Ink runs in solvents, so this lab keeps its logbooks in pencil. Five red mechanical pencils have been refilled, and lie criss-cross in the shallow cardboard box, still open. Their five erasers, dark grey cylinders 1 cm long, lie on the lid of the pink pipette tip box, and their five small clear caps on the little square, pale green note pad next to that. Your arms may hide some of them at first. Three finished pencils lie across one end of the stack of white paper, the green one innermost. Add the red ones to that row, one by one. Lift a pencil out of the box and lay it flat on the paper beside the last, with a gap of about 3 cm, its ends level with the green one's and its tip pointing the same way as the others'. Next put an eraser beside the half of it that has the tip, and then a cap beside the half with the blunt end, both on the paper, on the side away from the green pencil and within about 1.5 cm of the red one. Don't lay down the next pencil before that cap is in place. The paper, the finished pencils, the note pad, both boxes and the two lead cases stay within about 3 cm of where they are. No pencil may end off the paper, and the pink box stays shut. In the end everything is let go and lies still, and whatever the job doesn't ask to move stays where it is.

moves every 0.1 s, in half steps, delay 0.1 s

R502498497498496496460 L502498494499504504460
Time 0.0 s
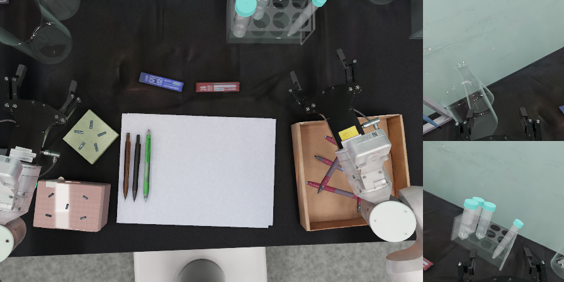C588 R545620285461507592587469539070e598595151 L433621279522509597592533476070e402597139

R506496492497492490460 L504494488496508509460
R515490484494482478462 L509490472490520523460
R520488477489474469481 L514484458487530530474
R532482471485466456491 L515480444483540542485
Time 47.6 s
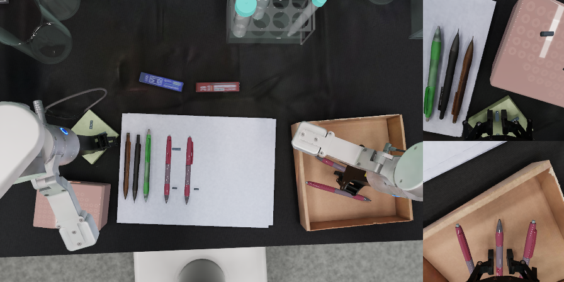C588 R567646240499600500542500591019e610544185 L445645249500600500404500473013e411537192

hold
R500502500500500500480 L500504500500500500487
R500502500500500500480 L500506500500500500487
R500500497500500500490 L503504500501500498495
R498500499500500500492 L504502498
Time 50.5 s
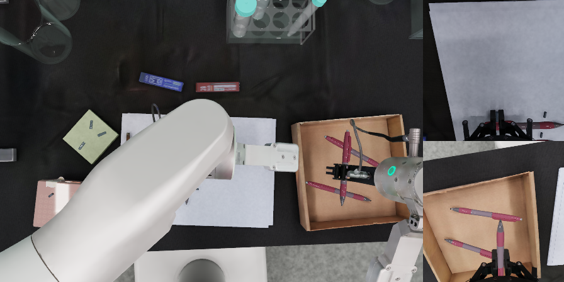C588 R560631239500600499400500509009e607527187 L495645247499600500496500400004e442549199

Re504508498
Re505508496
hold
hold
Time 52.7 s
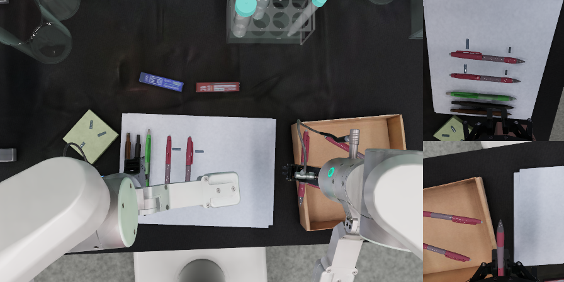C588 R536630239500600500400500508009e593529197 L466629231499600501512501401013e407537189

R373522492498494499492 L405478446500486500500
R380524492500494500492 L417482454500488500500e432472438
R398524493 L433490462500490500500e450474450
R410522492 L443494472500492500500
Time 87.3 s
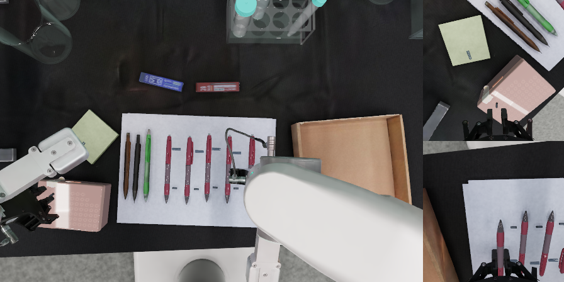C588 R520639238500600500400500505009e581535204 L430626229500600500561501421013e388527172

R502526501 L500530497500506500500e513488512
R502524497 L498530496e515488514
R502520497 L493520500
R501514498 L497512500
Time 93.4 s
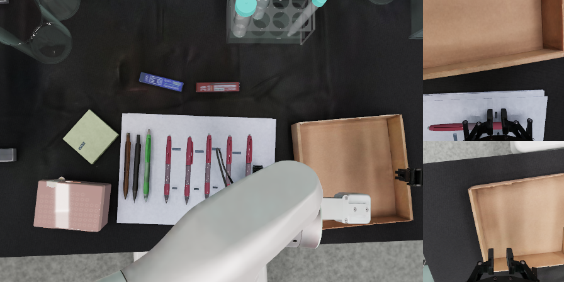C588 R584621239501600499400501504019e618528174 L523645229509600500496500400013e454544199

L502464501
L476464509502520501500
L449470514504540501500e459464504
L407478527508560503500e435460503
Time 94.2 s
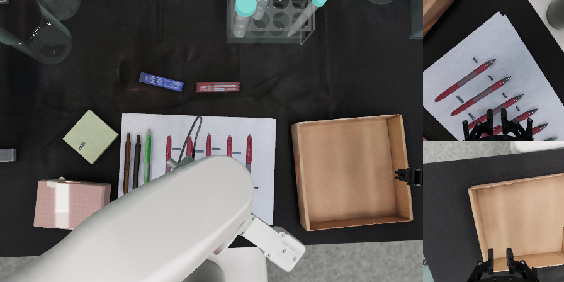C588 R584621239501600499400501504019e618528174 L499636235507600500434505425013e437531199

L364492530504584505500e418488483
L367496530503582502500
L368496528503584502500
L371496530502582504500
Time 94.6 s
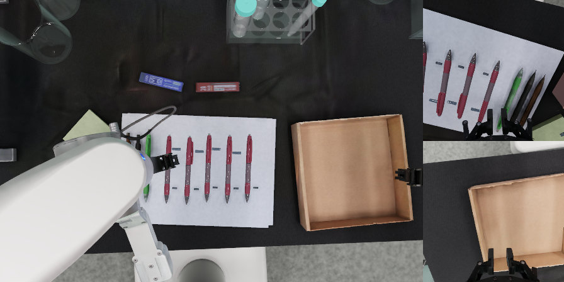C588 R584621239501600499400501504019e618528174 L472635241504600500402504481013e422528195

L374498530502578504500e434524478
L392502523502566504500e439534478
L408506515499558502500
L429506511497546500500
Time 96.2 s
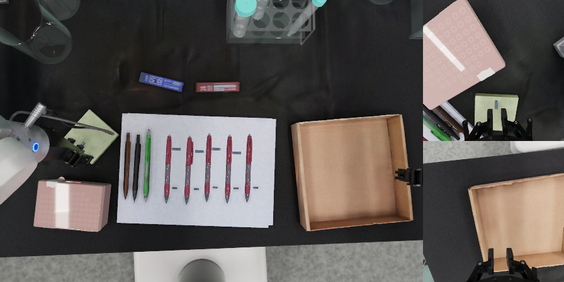C588 R584621239501600499400501504019e618528174 L438637250500600500418500558013e409531190

L503528500
L502534497
L501530496
L500524497
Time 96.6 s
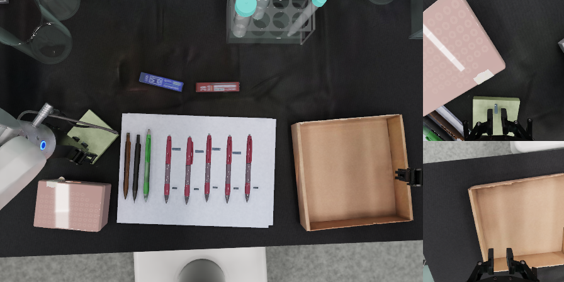C588 R584621239501600499400501504019e618528174 L438642250501600500419500559013e410533191

L498516499
L500512497
L500508497
L501506498
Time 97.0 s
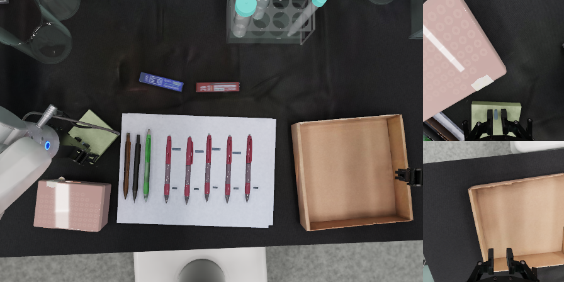C588 R584621239501600499400501504019e618528174 L438644250500600500419500559013e411535191

hold
L502502497
hold
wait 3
L498502499500500500487
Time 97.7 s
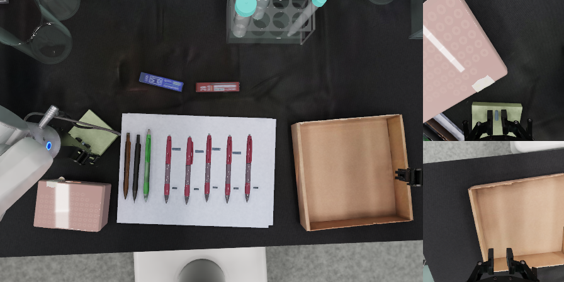C588 R584621239501600499400501504019e618528174 L438644250500600500419500559013e411535191

L498504499500500500487
L500502500500500500495
hold
L500496500
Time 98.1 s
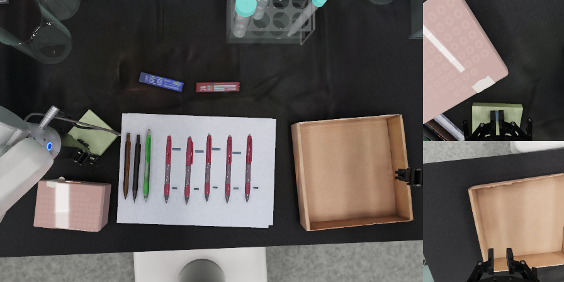C588 R584621239501600499400501504019e618528174 L438645250500600500419500559004e411535191

L500492500
L500482500
L498472503
L528468503500478497497
L557468501499458494497
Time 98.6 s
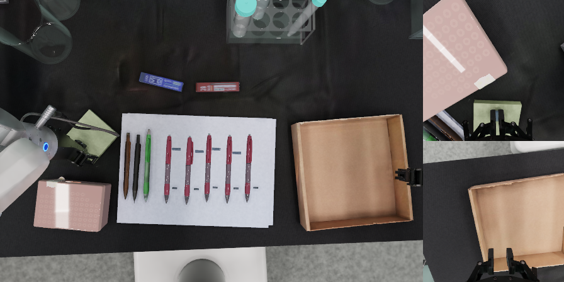C588 R584621239501600499400501504019e618528174 L439641249501600500415501553004e411533191

L598474499499438492497
L624482496497422490497
L646482496493404490497e569480528
L660480491489390492497e577488528
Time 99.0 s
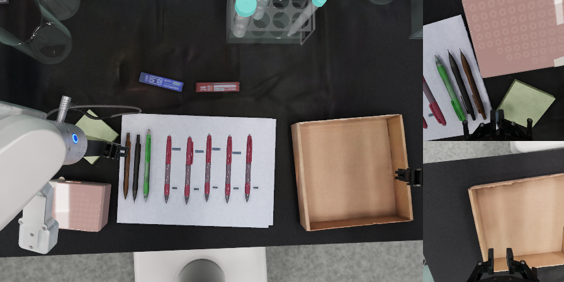C588 R584621239501600499400501504019e618528174 L456638250508600501402508519004e415533193

L671484487484380491497e581504529
L679486480480378490497e582518524
L674492476477388487497e583534523
L662498482480402487497
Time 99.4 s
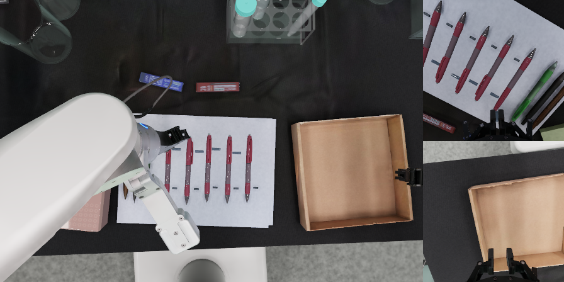C588 R584621239501600499400501504019e618528174 L486635249515599501417513445004e428534197

L647502491481412488497
L640506494483416490497
L625512494484426491497
L610518491484436491497
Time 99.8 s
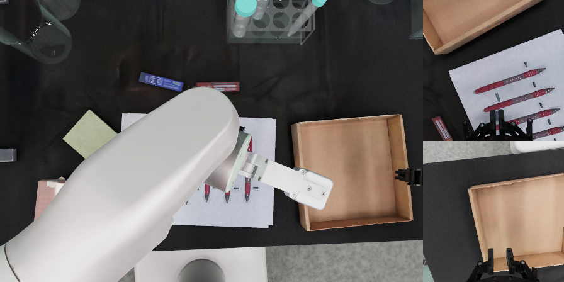C588 R584621239501600499400501504019e618528174 L517636248523597500476506403004e445544199

L562534494489460494497e548558489
L524546495494482495497e523554490
L502540497495492496497
L498524499
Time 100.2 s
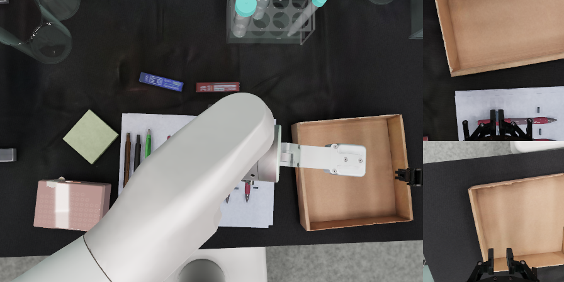C588 R584621239501600499400501504019e618528174 L524643247526597499496501400004e452553198

L500510500
L500506500
hold
hold
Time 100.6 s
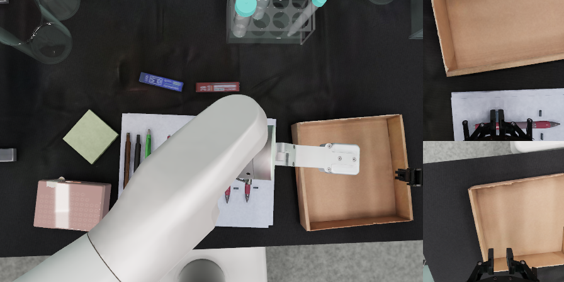C588 R584621239501600499400501504019e618528174 L524644247526597499496500400004e452554197

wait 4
L500498503500500500514
L500498503500500500510
L500494500500500500507
L500490500
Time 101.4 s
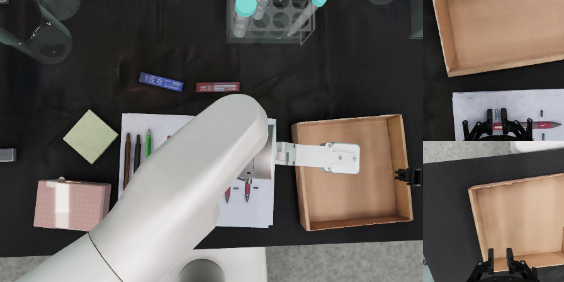C588 R584621239501600499400501504019e618528174 L525644247526597500496501400013e453554197

L499476502
L498464503
L476450499501500506500
L454444495500500513500
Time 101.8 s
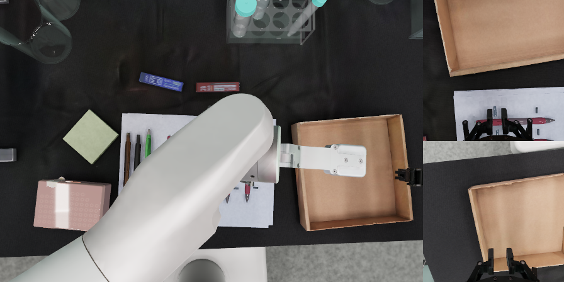C588 R584621239501600499400501504019e618528174 L524640246525597499495501400013e450551198

L419436491501500518500e437454507
L394434485503500522500e422444504
L395440483503498520500
L401448485503500520500
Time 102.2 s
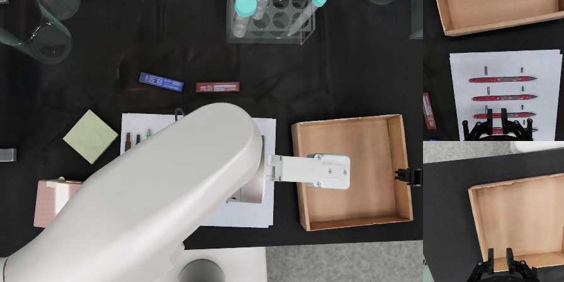C588 R584621239501600499400501504019e618528174 L505627243510600500496501400013e438541199

L417462487501500516500
L432472491500500513500
L455488493501500508500
L471498498
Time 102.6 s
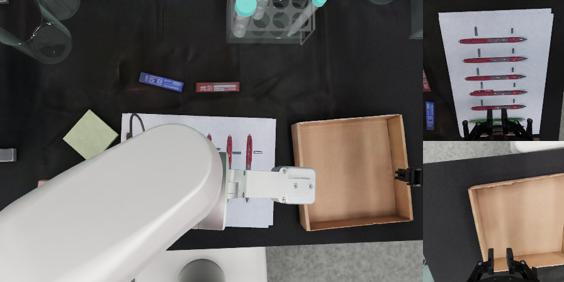C588 R584621239501600499400501504019e618528174 L492622240501600500495500400013e430533198

L487500500e500484497
L493498502e506484499
L496496505
hold
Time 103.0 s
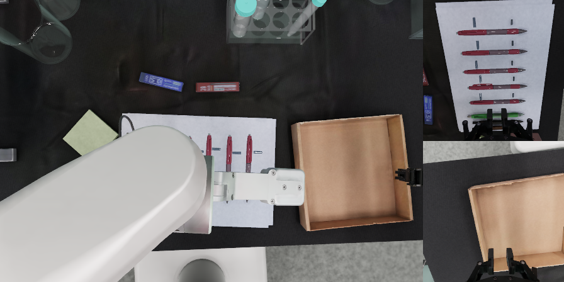C588 R584621239501600499400501504019e618528174 L490622240500600501495501400013e429531197

hold
hold
hold
hold
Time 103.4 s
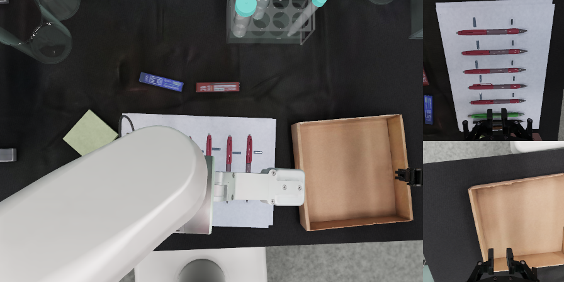C588 R584621239500600499400501504019e618528174 L490622240500600501495501400013e429531197

hold
hold
hold
hold
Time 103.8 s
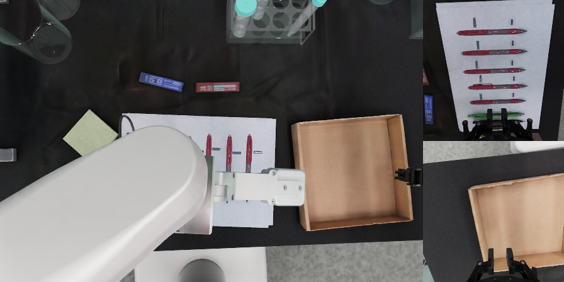C588 R584621239500600499400501504019e618528174 L490622240500600501495501400013e429531197

hold
hold
hold
hold
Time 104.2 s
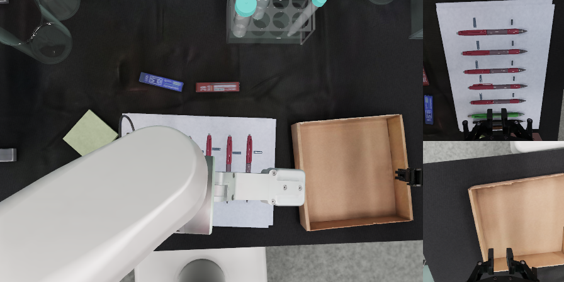C588 R584621239500600499400501504019e618528174 L490622240500600501495501400013e429531197

done
